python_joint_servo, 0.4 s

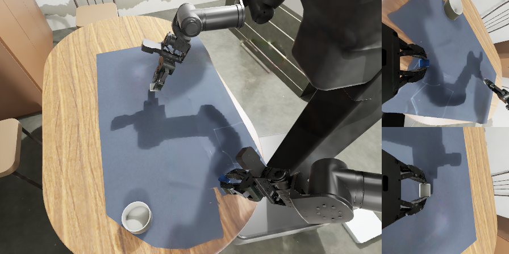R joints 1 -21 -2 -94 -27 59 -6, 429 -357 37, 49 -3 -87, -6 -100 0, 49. L joints 34 36 -17 -117 -1 27 -19, 221 144 38, 40 -48 -79, -77 -64 0, 27. Camera 390 397 749, -10 -57 -82, -99 17 1
right.servo_j([0.016, -0.360, -0.037, -1.641, -0.466, 1.030, -0.100])
right.gripper.move(0.049)
left.servo_j([0.597, 0.630, -0.303, -2.039, -0.019, 0.477, -0.337])
left.gripper.move(0.027)

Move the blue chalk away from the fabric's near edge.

right.servo_j([-0.212, -0.312, 0.045, -1.415, -0.423, 1.014, -0.101])
right.gripper.move(0.037)
left.servo_j([0.549, 0.696, -0.201, -1.945, 0.054, 0.400, -0.431])
left.gripper.move(0.016)
